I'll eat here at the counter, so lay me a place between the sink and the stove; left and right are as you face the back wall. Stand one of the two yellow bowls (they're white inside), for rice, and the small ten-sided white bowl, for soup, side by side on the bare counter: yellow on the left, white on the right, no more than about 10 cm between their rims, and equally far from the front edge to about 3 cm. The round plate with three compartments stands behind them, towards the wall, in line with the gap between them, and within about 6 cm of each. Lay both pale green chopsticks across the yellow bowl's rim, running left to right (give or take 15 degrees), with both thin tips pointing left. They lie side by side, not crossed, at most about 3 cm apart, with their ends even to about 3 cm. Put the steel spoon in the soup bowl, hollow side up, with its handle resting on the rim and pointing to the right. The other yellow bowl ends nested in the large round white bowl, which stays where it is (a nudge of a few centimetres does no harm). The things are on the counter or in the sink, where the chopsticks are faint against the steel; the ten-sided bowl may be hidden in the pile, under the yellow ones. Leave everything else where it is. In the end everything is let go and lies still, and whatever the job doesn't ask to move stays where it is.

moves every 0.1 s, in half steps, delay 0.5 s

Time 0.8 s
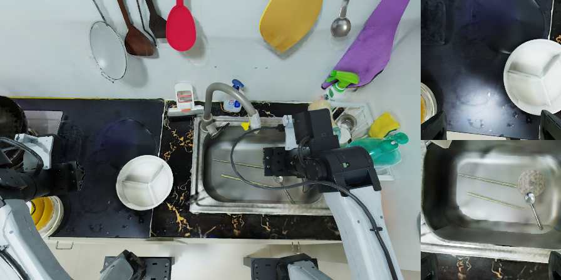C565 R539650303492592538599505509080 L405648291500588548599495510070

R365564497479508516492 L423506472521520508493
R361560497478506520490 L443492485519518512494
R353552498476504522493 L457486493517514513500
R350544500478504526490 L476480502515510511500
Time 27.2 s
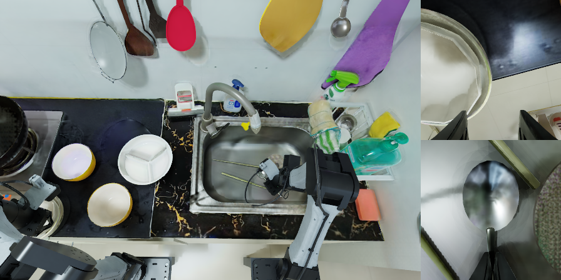C565 R564752318483594529578495563006 L380683267498600500594502467041

R500474494 L496496502
R499480492
R499484492
R499484492
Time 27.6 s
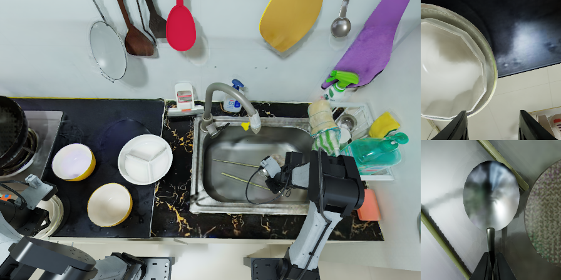C565 R564745319483594529578494563006 L378682267496600501595504469041

R499484492
R499484492
R502488496
R502494496
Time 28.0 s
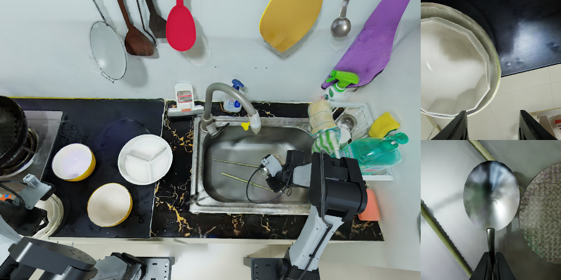C565 R564744319483594529578494563006 L377681267495600502595505469041

R500498496
hold
hold
hold
hold
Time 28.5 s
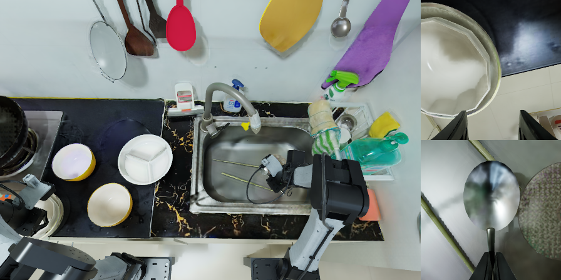C565 R564742318483594530578494563006 L377681267495600502595505469041

hold
L490500499502492500500
L482500497504486500500
L462502497508468497500
L450506496514454495500
L433508495517438491494
L427506496521430488494
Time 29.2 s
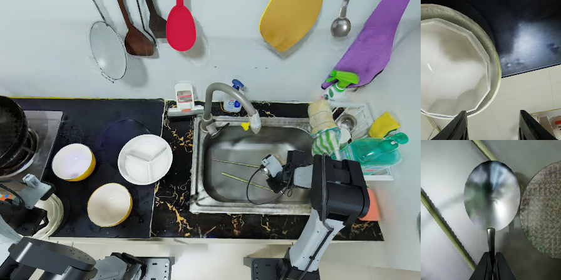C565 R564742318483594530578494563006 L377681267495600502595505469041

L423506496523424486495
L426506498525422484500
L434506499523426482500
L442506501521432482500
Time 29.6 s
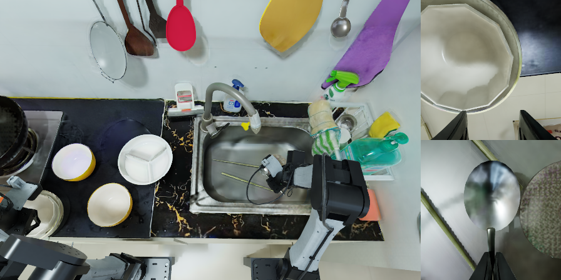C565 R564742318483594530578494563006 L370681266495600506599506486040

L462506503517448483500
L474504504513460487500
L492502505507476489500
L500502504503486492500
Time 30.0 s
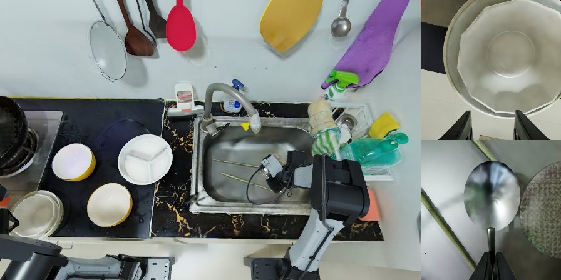C565 R564742318483594530578494563005 L353682265495598517596500530034

L506502503501494494500
L506504501501496494500
L508506501
L506506500
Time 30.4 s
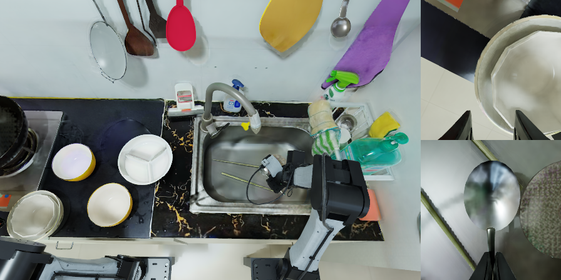C565 R564742318483594530578494563005 L346683266496597523586492550034

L504506500
L502504500
hold
hold
